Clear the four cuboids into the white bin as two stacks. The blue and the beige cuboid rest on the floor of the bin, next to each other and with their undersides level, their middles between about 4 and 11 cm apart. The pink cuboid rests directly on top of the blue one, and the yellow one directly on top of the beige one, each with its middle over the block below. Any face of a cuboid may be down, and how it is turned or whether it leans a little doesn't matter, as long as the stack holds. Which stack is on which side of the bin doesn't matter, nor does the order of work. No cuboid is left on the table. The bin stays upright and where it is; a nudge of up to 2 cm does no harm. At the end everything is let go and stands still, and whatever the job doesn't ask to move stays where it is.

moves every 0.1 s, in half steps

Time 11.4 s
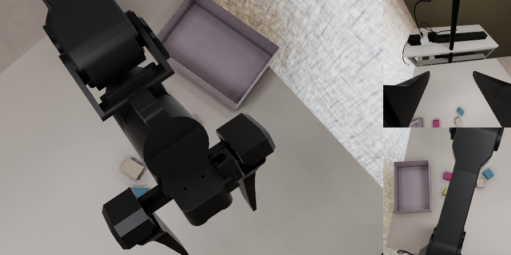C581 R510676249542563435417498445086

R494512503504504501468
R487522504511506502468
R471552511523514506482
R460572517532520507500
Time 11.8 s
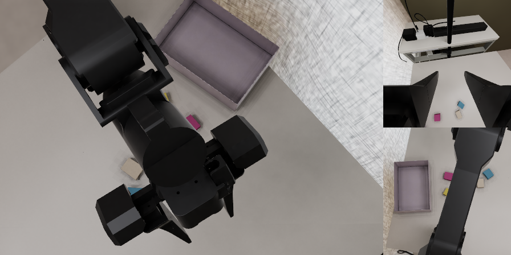C581 R506682251536571439413501450054

R447598521542528511500
R441608524549532512500
R439614524551534512500
R441616526551532512500
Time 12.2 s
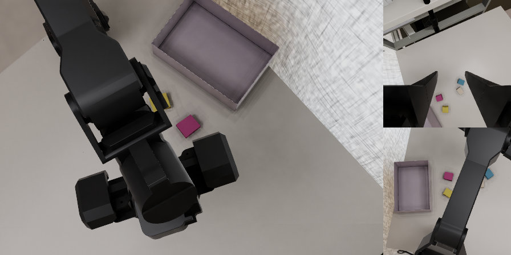C581 R494704256518590460404506472054

R443618526551532512500
R447616525551532512500
R453610522547530513500
R460602517542528511500
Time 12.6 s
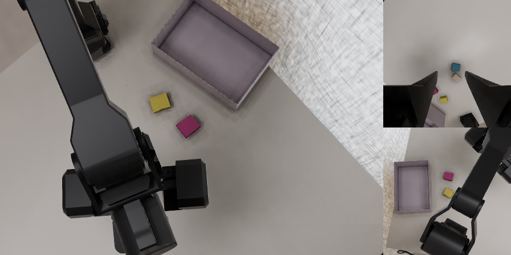C581 R484726261504599490400504495054

R474582512534522509500
R481566509527518506500
R493544505517512505500
R496530503511508502500
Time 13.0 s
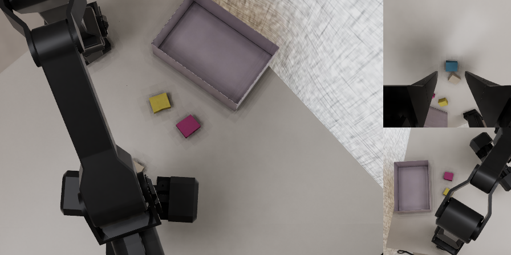C581 R481738263500600507400499506054

R500512500
hold
hold
hold
R500512500
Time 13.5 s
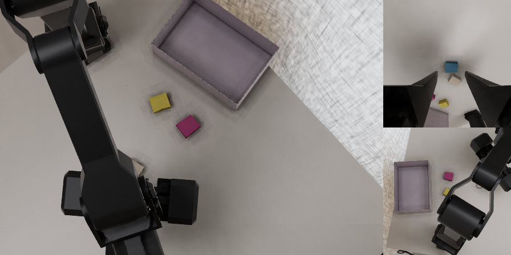C581 R481739263500600508400499507054

R498524502500498500500
R497532505
R498534502
R500530502
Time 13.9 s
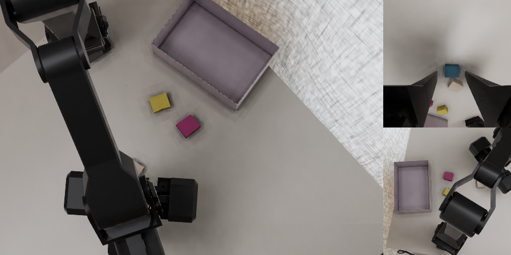C581 R481745264500600508400499506054

R500524500
R500514500502500500465
R500506500502500500465
R500502500500500500479
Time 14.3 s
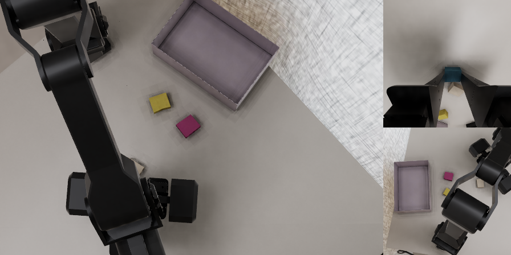C581 R481747264500600508400499506026

R498500500500500500494
R498500500500500500494
R500500500500500500494
R500500500500500500504
hold
R500486500
R500472500
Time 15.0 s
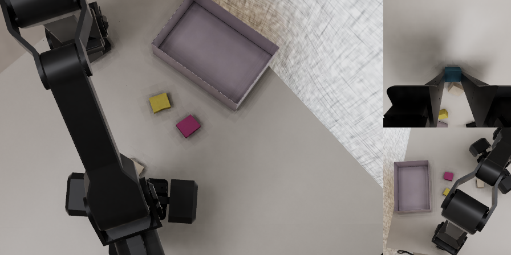C581 R481746263500600508400500506026

R507440505498504500500
R510416514500508500500
R530410544500516500500
R546416569502520500500
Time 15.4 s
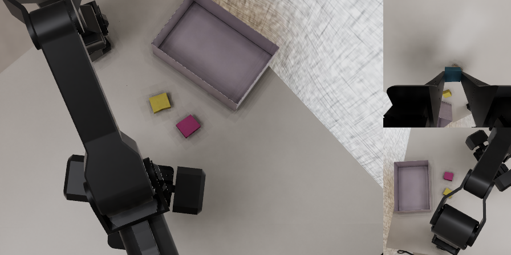C581 R485730269500600508401499513026

R562438593502530500500
R568454604500536500500
R575478609500540500500
R575490611502542500500
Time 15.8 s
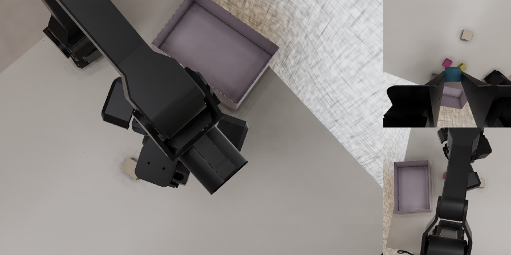C581 R500722290502600508407499537026

R573510612502540500500
R573524610500534500500
R565546597500526500500
R556560584500518500500
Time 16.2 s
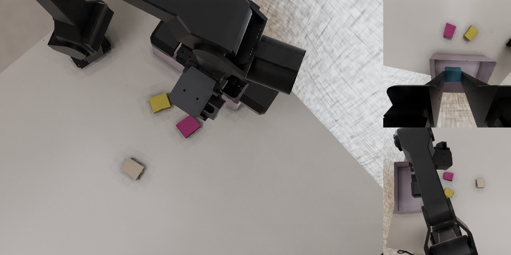C581 R514728310503600507417499556026

R533568551500510500500
R516566526
R505550505
R502532502
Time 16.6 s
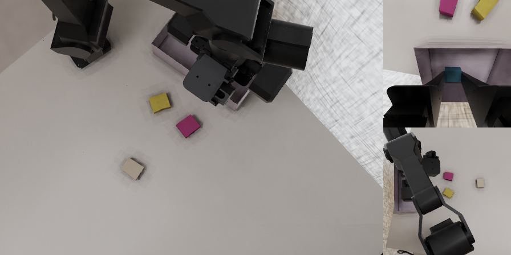C581 R518740316504600507419499558026

R500514500
R498504500
hold
hold
R500510498
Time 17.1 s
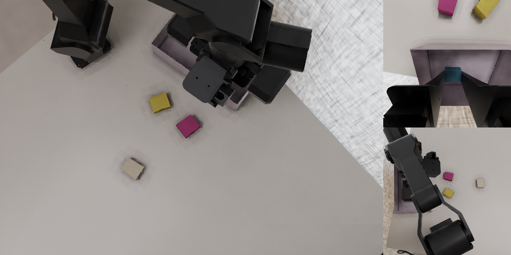C581 R517741316503600507419499559026

R500518498
R498524498
R498524500
R500520500
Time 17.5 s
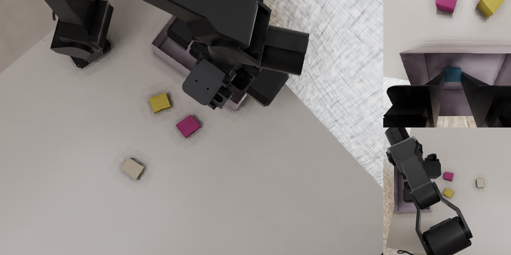C581 R517745316504600507419499559026

R500514500
R500508498500500500520
R498504498500500500520
R498502500500500500513
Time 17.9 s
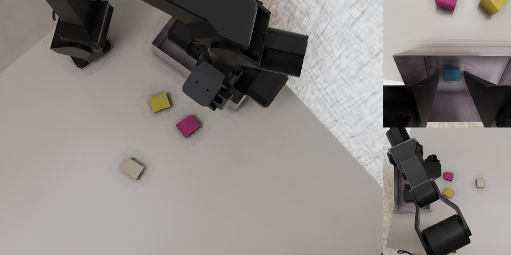C581 R517747315504600507419499559047

hold
hold
hold
hold
R500484500
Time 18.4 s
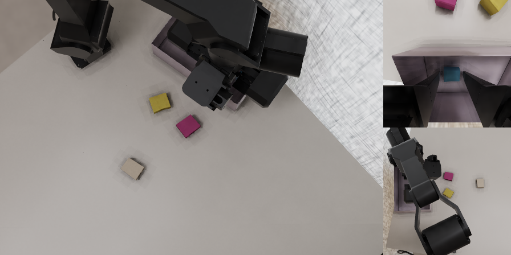C581 R518746315504600507419499559046

R500470500
R495438493
R488414486
R469412462500500500508
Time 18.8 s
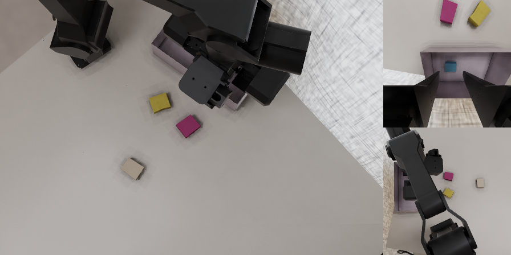C581 R515733313504600507419499559047

R448424444500498500508
R430454420500498500506
R416478408
R409506402500496500500
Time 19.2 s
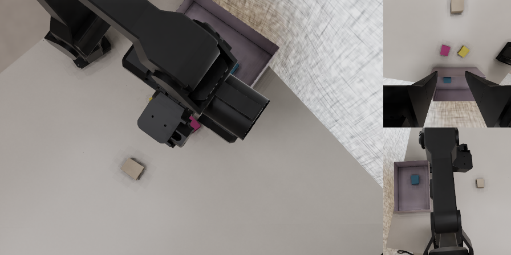C581 R501725297503600507419499558054

R409522403
R416538410
R426546419498498500500
R441546437
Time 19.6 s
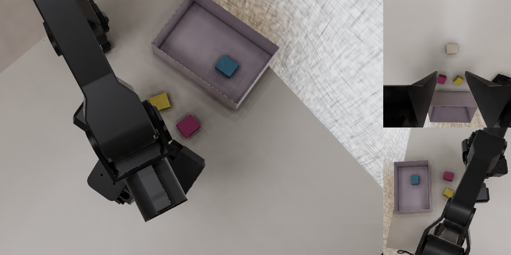C581 R485733280504600507418500557054

R455542451
R475534472
R488526486
R495514497
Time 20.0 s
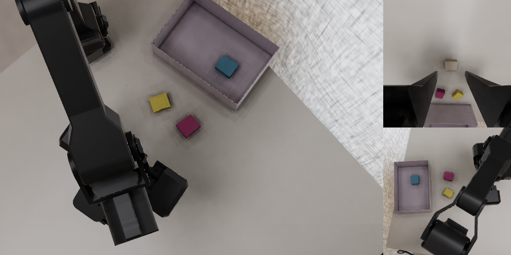C581 R480739275504600507418500557054

R498506500
hold
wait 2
R500510500500496500500
R500522498
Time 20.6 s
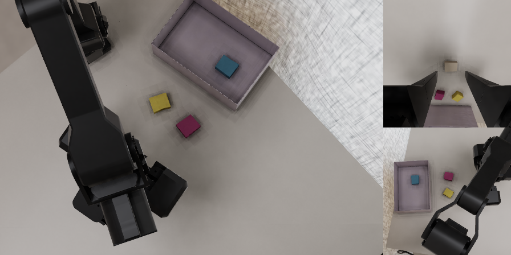C581 R480740275504600507417500556054

R498532500502496502500
R498534498
R498530500
R500522500
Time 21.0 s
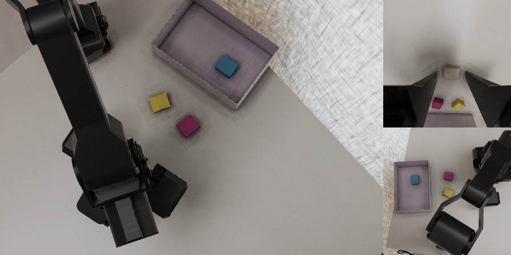C581 R480746274504600508416499555054

R500512500500500500463
R500506500500500500463
R500502500500500500477
R500502502500500500492
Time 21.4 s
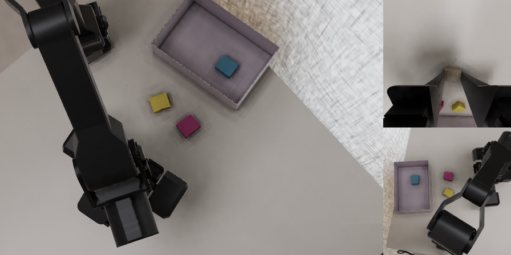C581 R480747274504600507416499555026

R500502502500500500493
R498502500500500500493
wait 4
R501486504
R501472504
R514450526
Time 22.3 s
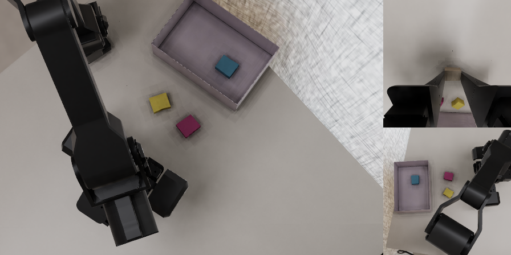C581 R480744275504600507416500554026

R527434552
R544428580500504500490
R550430597
R557440610500506500490
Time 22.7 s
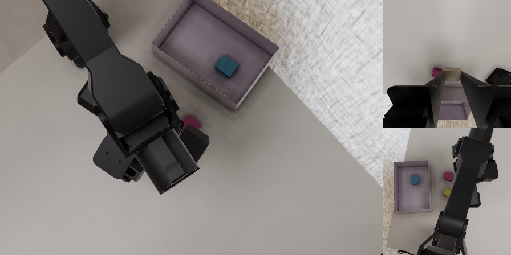C581 R489730292503600507417498555026

R559450614
R562472618502506500490
R562490616
R553524599
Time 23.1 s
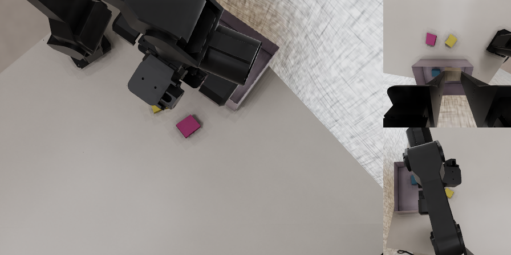C581 R501726314503600507419498558026

R542550580500504498490
R524568549
R514570526
R506552509
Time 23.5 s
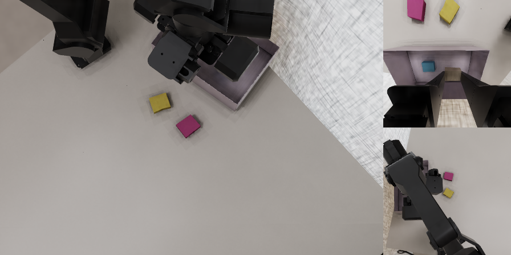C581 R506738324504600507419499559026

R503534504
R502514500
R500506500
hold
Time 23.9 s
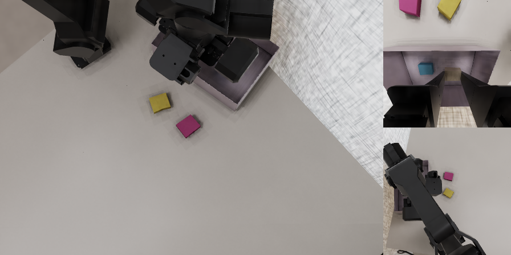C581 R506741324504600507419499559026

hold
R500508500
R500518500
R500522500
R500524500
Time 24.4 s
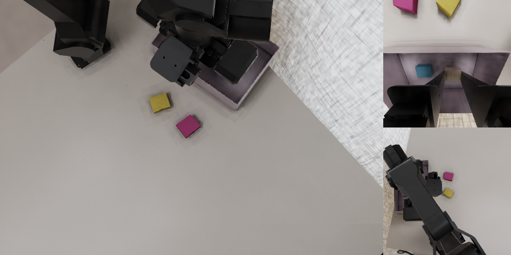C581 R506744324504600507419499559026

R500518502
R500514500
R500506500500500500521
R500504500500500500521
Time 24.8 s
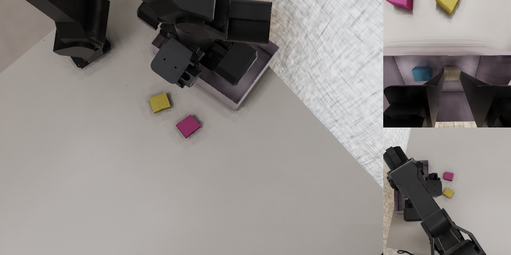C581 R506747324504600507419499559039

R500502500500500500515
hold
hold
hold
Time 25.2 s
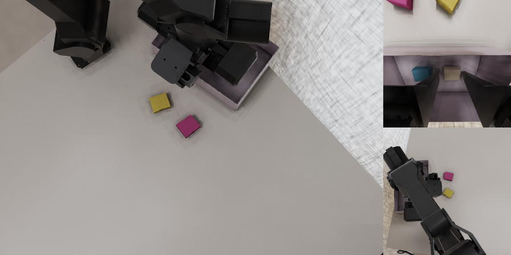C581 R506747324504600507419499559045

hold
R500488500
R500476500
R501446494
R498424488
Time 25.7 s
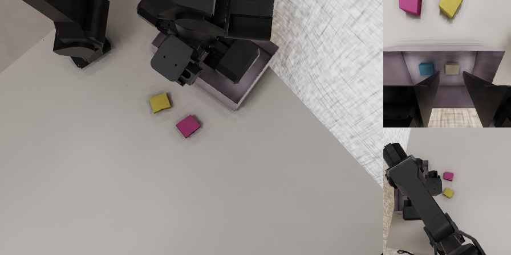C581 R506739323504600507419499559045

R498422466500504500500
R493434446500508500500
R492462416500518498505
R487488399500524500505
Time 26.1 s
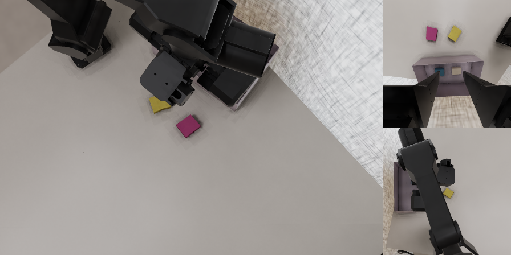C581 R504729310504600507425499566048

R489518398500526500500
R489534409500526500500
R493542430500520500500
R494542448500512500500
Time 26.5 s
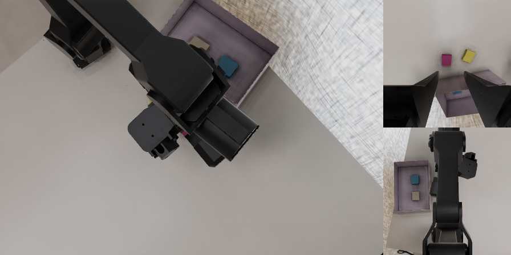C581 R502735294505600506436498577050

R498534474
R498524488
R500512498
hold
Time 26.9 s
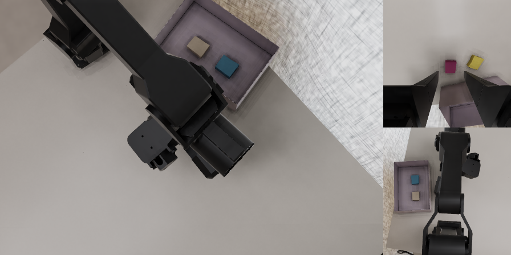C581 R502740291505600506437498578050

hold
hold
R502510500
R502522500500502500500
R502530500
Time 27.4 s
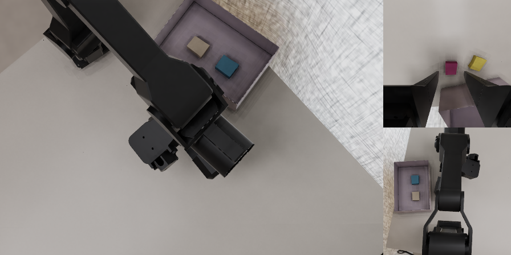C581 R502742291505600506437498578050

R500534502
R500528502
R500522500
R500512500500500500466
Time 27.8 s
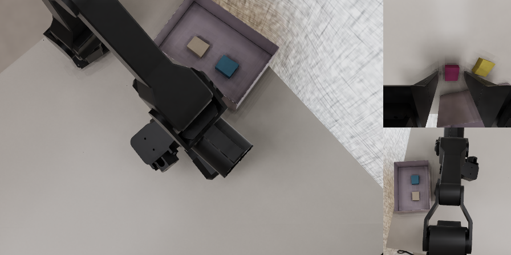C581 R502747291505600506438498578043

R500506500500500500466
R500502500498500500480
R500500500500500500495
R500500500500500500495
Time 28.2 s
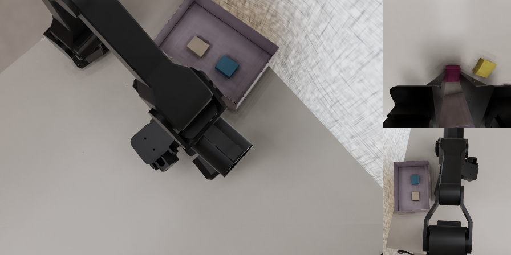C581 R502748291505600506438499578022

R500502500500500500495
R500500500500500500505
hold
R500484500
R500468500
R507434507500496498500
R513408518500490498500
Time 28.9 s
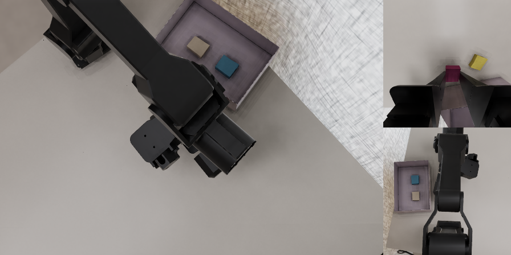C581 R503739292505600506436499577022

R534410549498480498500
R549428577500472500500
R560468594500470500500
R560498595500474500500
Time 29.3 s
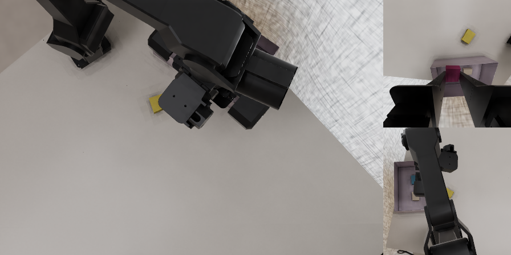C581 R512728308504600507423498564022

R544534570500482500500
R527550538500492498500
R508548513
R505532503
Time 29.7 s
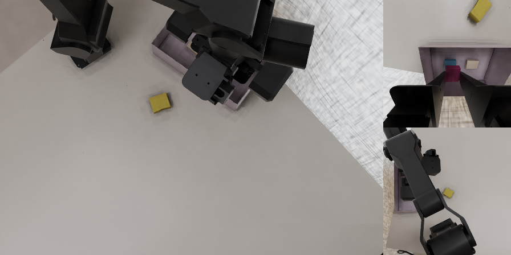C581 R517736316504600507419499559022

R502516500
R500504500
hold
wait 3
R500508498
